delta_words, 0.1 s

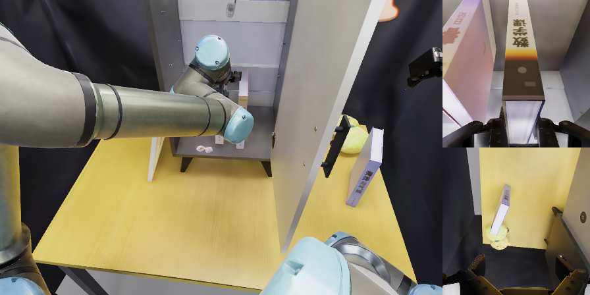R 421 328 486, 1 87 49, -100 1 2, 87. L -3 532 808, 6 70 71, -100 0 8, 31. Camera 908, 0 73 69, 100 0 0

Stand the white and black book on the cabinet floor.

L right 1 down 5 tipaway 0 close 31
